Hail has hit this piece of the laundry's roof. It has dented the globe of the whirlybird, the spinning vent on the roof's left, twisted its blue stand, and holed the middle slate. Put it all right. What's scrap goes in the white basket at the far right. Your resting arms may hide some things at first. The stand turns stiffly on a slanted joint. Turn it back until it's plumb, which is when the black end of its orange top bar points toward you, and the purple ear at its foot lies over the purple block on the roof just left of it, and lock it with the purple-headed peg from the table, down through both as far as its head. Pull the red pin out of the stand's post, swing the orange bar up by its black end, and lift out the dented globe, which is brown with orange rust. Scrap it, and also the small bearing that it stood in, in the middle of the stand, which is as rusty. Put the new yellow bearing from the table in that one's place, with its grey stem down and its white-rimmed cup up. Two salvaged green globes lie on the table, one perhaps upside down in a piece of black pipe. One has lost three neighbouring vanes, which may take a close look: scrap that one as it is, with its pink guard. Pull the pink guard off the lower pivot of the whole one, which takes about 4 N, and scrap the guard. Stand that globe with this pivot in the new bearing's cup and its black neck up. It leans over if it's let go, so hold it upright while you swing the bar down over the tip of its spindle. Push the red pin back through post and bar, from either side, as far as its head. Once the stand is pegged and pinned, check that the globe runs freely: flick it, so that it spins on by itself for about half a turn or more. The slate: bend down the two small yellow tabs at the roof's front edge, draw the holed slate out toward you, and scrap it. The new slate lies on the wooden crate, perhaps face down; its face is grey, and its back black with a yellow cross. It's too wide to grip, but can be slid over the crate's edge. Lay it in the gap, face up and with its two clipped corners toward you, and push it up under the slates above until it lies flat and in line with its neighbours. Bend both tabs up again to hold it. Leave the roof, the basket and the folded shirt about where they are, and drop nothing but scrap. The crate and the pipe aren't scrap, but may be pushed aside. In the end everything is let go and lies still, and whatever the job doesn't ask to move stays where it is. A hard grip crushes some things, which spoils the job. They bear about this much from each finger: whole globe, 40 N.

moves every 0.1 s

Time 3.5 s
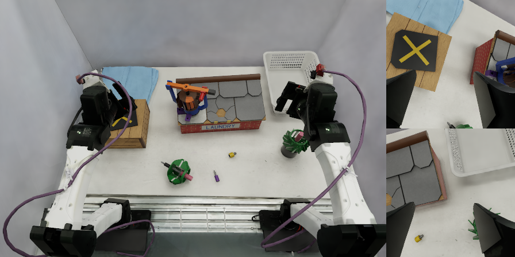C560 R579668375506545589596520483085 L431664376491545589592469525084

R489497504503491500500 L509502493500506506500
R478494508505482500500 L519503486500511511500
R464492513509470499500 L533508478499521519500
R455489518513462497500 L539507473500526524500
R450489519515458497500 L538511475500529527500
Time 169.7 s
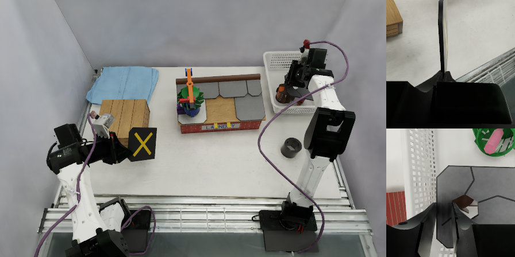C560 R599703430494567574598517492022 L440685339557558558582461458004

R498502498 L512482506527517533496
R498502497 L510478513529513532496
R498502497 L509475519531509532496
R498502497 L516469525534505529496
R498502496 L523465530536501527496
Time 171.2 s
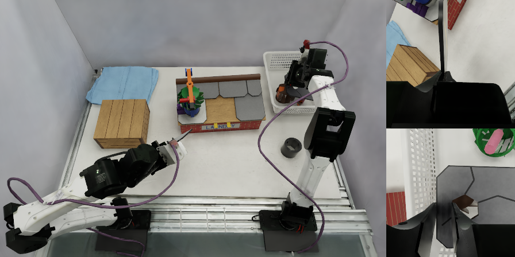C560 R599703430494567574598518492022 L469678337544554572551551430004

R499501498 L507484509504497492496
R499501498 L506487507503498494496
R499501499 L504489505502498496496
L503492503502499497496
R499501499 L501493501
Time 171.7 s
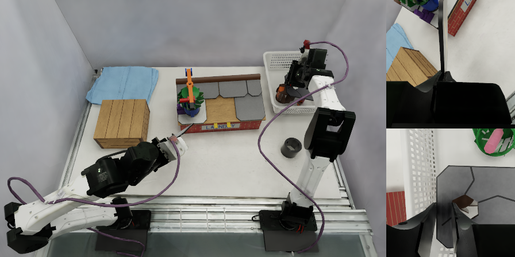C560 R599703429494567574598518492022 L471675339545550575555550433004

L500495500
L500497499
L499498499
hold
hold
hold
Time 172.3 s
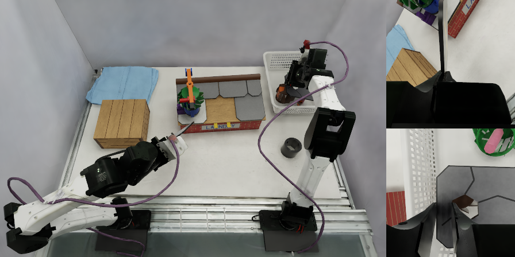C560 R599703429494567574598518492022 L471674340545548575556550434004

hold
hold
hold
hold
R500500500499500500524 L510498498503499507496
R500500500499500500524 L520494497507497513496
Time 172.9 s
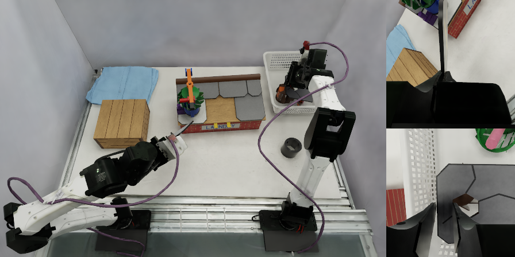C560 R599704428494569573598518492024 L471674340545548576557550435004

R500498502501500499520 L549493493515498522496
R503490513507501498500 L570498492520499528496
R505477510508501498500 L579509500526498530496
R505467503508501498500 L581511510531497528496
R505459500508501498500 L570511529534496525496
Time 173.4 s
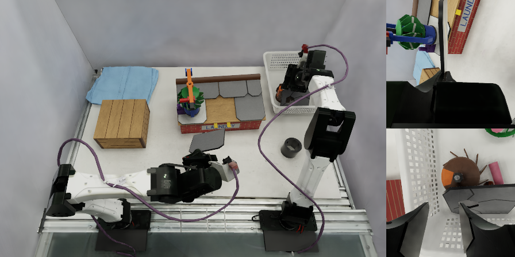C560 R598707424492574567598519490044 L503679336535543584526581448004

R504451498509500497500 L568507540535496523496
R505450501510500497500 L555508546532496521496
R505450504512500497500 L543507551528495519496
R506456507512500497500 L524507543522494513496
R505462507511500497500 L511508534517495508496
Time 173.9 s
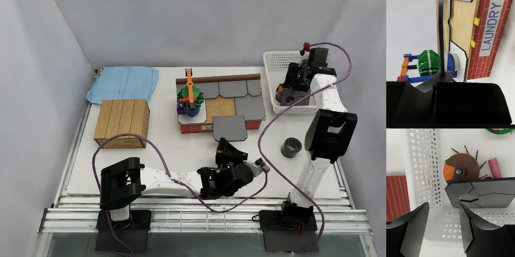C560 R597703422492574567598519490044 L523688351525521595504597477004

R505466507510500497500 L499514518511496504496
R505465507510500497500 L490524508506498502496
R505467507510500497500 L483534502503498504496
R504473506509500497500 L482539501501498506496
R503484505506500498500 L486531501500498506496
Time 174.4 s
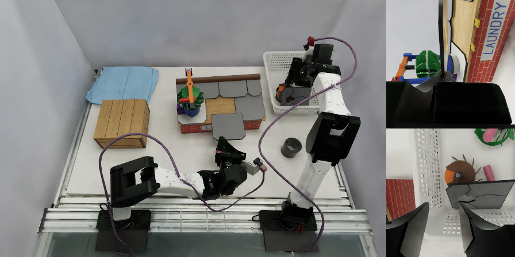C560 R599694423494569572598518492044 L521694354523514596504599484004

R501497505 L489522502500498505496
R501506504 L491515501500499504496
R500509503 L491513501500499504496
R500509502 L491515501499499505496
R500510501 L491515501499499506496
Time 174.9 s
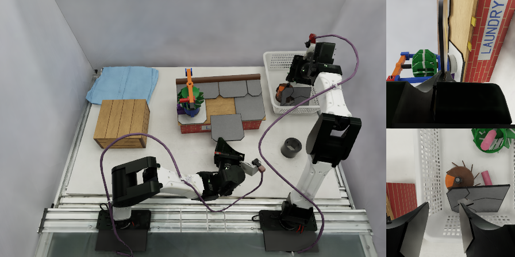C560 R599692424494567574598517492044 L521695354523514596505599485004

R500510501 L492513501499499506496
R500510500 L495510501500499505496
R500510500 L497506500500499503496
R500510500 L499503500
R500509500
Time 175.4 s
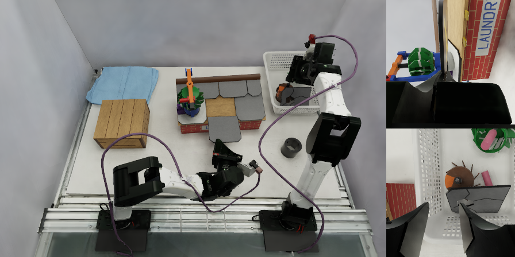C560 R599693425494567574598517492044 L519699355522515596500599484004

R500506499
R499502499
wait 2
L501507500
L502515501500500498496
L502522502
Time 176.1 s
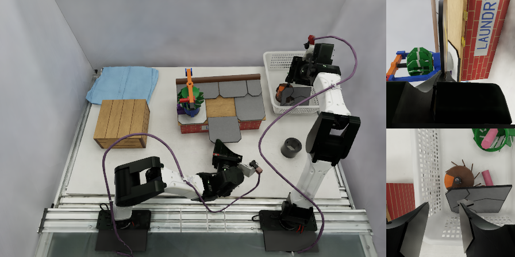C560 R599694425494568573598517492044 L519701355521515597500599484004

L501525502
L500522503
L500517503500501498496
L501510502
L501508502
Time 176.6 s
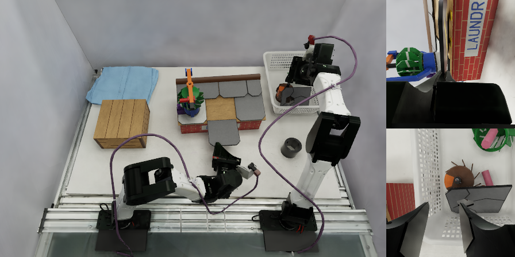C560 R599694425494568573598517492044 L519707355521514597501599485004

L501507507500502500496
L502506512
L502505516501502501496
L503504518501503501496
L502503526502503501496
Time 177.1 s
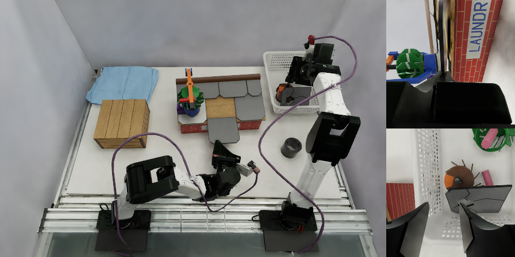C560 R599694425494568573598517492044 L518707359520512597501599488004

L502501531502503500496
L502501534502503500496
L502501536502503500496
L502501535502502500496
L501502532
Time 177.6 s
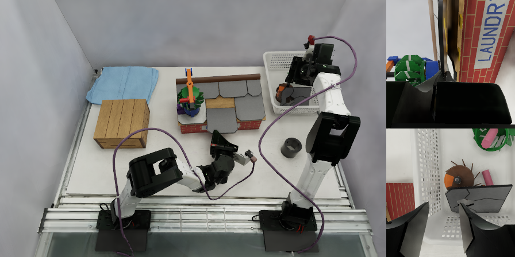C560 R599695425494568573598517492044 L517706370520508598500600492004

L503504522
L504505514
L505506508
L505506506
L505506506
L505506506
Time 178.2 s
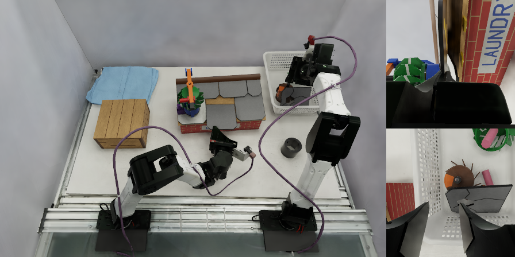C560 R599695425494568573598517492044 L517705373520507598500600493004

L504506505
L504506504
L504506501
L504506500
L503506499
L503506499
L503506499
L503503498500502501496
L503501497
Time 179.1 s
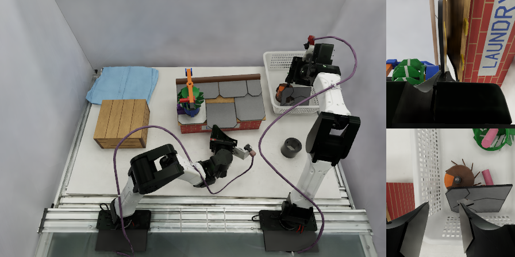C560 R599695424494568573598517492044 L517705374520507598501600493004

L503501497501502501526
L503501498501502501526
L502499497501501500522
L500490496
L499484495504498497500
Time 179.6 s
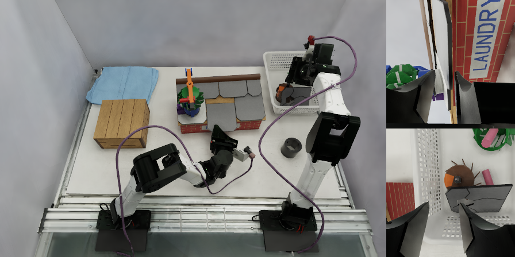C560 R599695424494568573598517492044 L518710375523510597498599490029

L498483495504498497500
L499483495504498497500
L499489495505498497500
L498495496505498497500
L498503497504498498500
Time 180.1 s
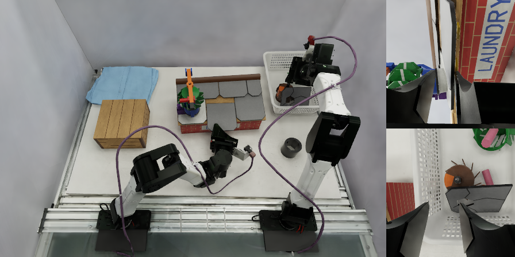C560 R599695424494568573598517492044 L518707375522506597501600493029

L498512497503499499500
L498519495
L497520493
L496519485499498501500
L495519478498497500500
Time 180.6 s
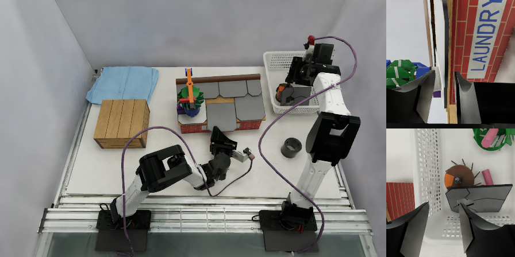C560 R599695424494568573598517492044 L518712373521504598502600495029

L497523472494495496500
L498527471489493491500
L500526473484488482500
L501523476479484476500
L502506479479481468500
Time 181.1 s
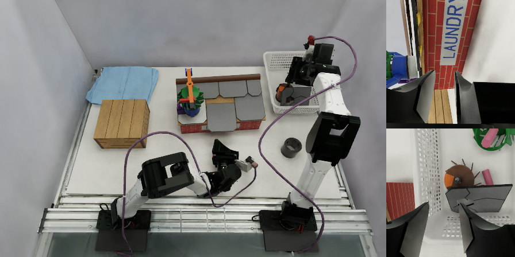C560 R599695424494568573598517492044 L520721364516518597517596480029

L502490481480479463500
L495484483482478463470
L490486485482477465470
L485491488481476467482
L485492490481477468500
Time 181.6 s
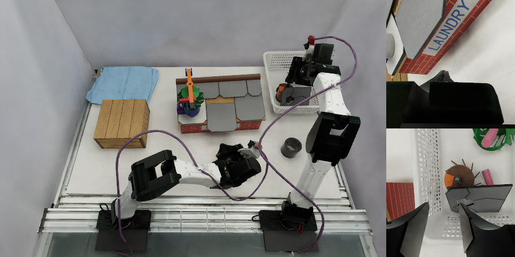C560 R599695424494568573598517492044 L524716359505535594563571470000

L487492493480477467500
L486490498480476466500
L489490503480476466500
L492489505480476465500
L498489509482478466500
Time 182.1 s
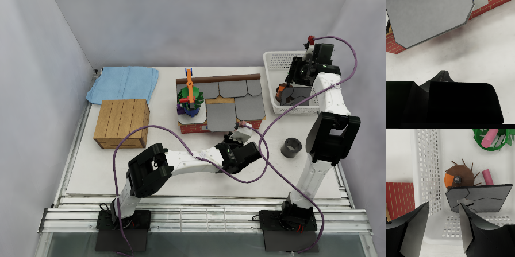C560 R599695424494568573598517492044 L523715361500555584592533479000

L503487512483479467500
L505493514487483472500
L506501514490487477500
L500515509494492488500
L498523505496496495500
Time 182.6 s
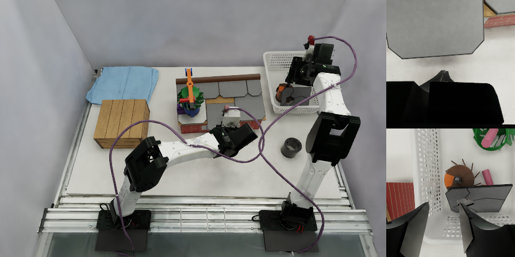C560 R599695424494568573598517492044 L525714367504564576600502494000

L497521502498498499500
L495520500498499502500
L495515501498499502500
L494513501498498502500
L493513501498498503500
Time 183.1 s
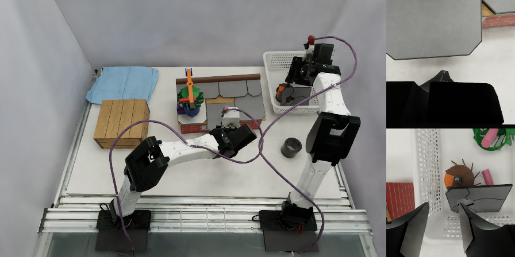C560 R599695424494568573598517492044 L526716368505564576600499494000

L492513500498498504500
L492512500498499504500
L493509499498499503500
L495505499
L497501499
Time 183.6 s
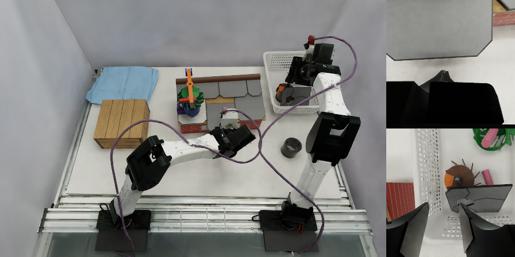C560 R599695424494568573598517492044 L525719368503566575600501496000

hold
hold
hold
hold
hold
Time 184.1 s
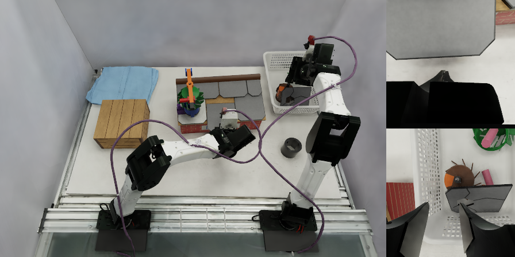C560 R599695424494568573598517492044 L524719368502566575600502496000

hold
L500496506
L499494512500501501500
L499491517
L500487521
L504484523
L505482522502503500500
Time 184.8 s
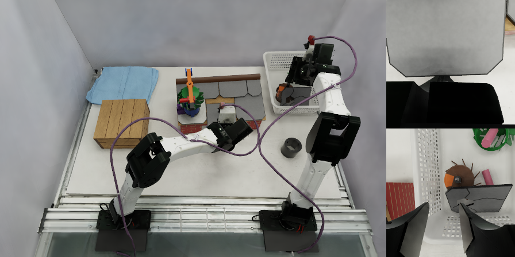C560 R599695424494568573598517492044 L522718373500567574600503497000

L505483523502503500500
L504485523502503500500
L504486523
L504488522
L505488519
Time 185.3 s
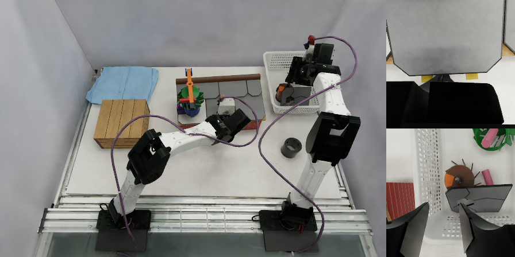C560 R599695424494568573598517492044 L522716380500567574600503497000

L506489517
L506489516502501498500
L506489516502501498500
L506489514502501498500
L506489511502501498500
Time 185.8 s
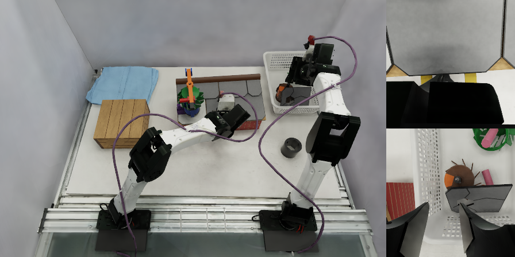C560 R599695424494568573598517492044 L522716383500568574600503497000

L505489508503501499500
L505489508503501499500
L505489508503501498500
L505489508503501498500
L505489508503501498500
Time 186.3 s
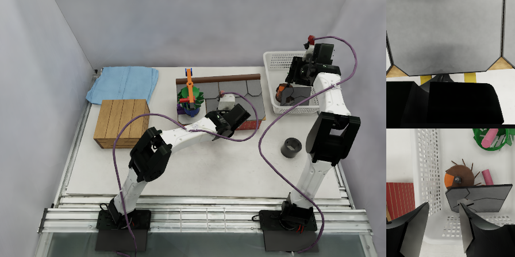C560 R599695424494568573598517492044 L522716383500568573600504496000

L505490508503500498500
L505490508504500497500
L504491508504499497500
L504491508504499496500
L504491508504499496500
R492494493505492498500 L504487495504498497500
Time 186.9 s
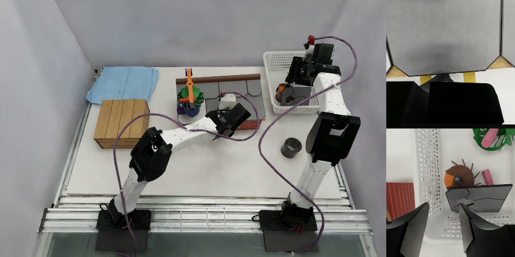C560 R599695424494568573598517492044 L522716383500569573600506494000

R484488486510485497500 L503484482504498498500
R472482473518475494500 L501467473504502503500
R463471469526468492500 L498451465504507509500
R457469470532464491500 L492426471504516520540
R456470475535463490500 L486408479504525529540
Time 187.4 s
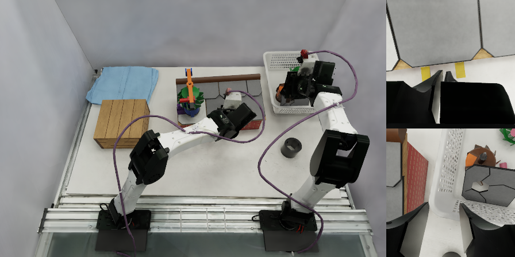C560 R588693407477558578597512520044 L526703381503563577599509488022

R455477481536463490500 L476402486504530534540
R453484482535463489500 L465408485502532537522
R451487483535463489500 L458418476498534532518
R451486483536464488500 L456424469494536525509
R451485483537464488500 L451433457488535508500
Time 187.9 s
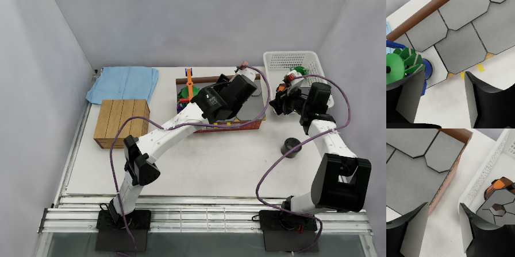C560 R575691397453536580585493553044 L521669382514557581586533462059

R451485481538465488500 L451438448483535493500
R450487480538466487500 L445458448478526480500
R450490478538466487500 L444478452475518472500
R450492476538467487500 L438513465475507472500
R451494475538468487500 L439533478476500472500
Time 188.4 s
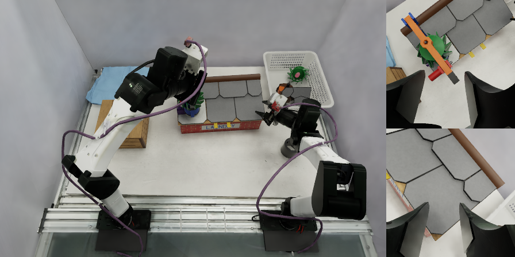C560 R556691387426515565554456572044 L490647375542558569584505445059

R450498473538469488500 L438544490482493476500
R449501473538469488500 L438542499488490479500
R448507472538470489500 L438541501494488485500
R448515472536470490500 L438540501498487489500
R446522469535471491500 L437541498501487494500
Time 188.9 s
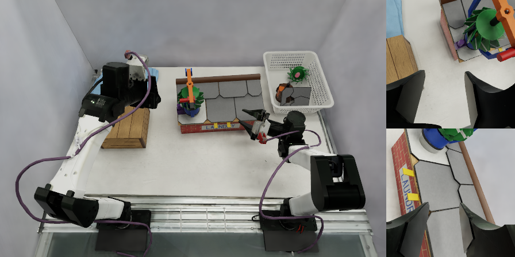C560 R537693376408504538522423561044 L456662380532557575595486471059

R444524468535472492500 L436542496502487498500
R445528470535474493500 L441540493502488501500
R447531474534476495500 L446538491501490503500
R462531490532483496500 L465533489499494502500
R474530503530489498500 L478530488498498500500
